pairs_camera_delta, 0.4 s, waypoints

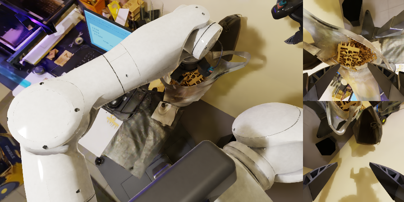R 396 -224 503, 20 8 98, -21 -97 12, 89. L 130 -111 619, 16 14 98, -65 76 0, 87. Camera 848, 0 -32 -95

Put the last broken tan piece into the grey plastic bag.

R: position x=+0 y=+0 z=+0 grip=+1 | L: position x=-10 y=-21 z=-88 rotation rx=+8.8 ry=+7.3 rz=-2.4 grip=+1
